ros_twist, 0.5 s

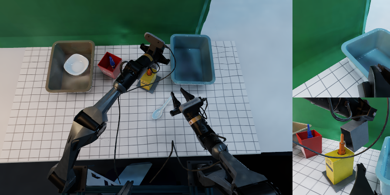R 329 -182 190, 90 41 -13, 42 -91 0, 39. L 545 -128 210, 73 -56 -39, -61 -79 0, 2. Camera 73 -32 878, 33 -2 -94, -3 -100 1

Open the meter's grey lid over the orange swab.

right_twist: {linear: {x: 0.000, y: 0.000, z: 0.000}, angular: {x: 0.00, y: 0.00, z: 0.00}}
right_gripper: {position: 0.040}
left_twist: {linear: {x: -0.010, y: 0.005, z: -0.032}, angular: {x: 0.01, y: 0.00, z: 0.00}}
left_gripper: {position: 0.002}
